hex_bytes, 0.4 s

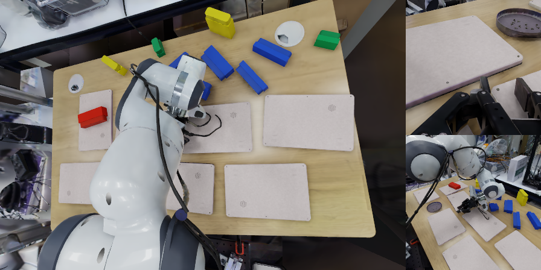R -336 674 22, -47 44 -76, -85 0 52, 37. Camera 700, -28 95 11, 96 28 0

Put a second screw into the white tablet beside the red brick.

8007FA800800800800935
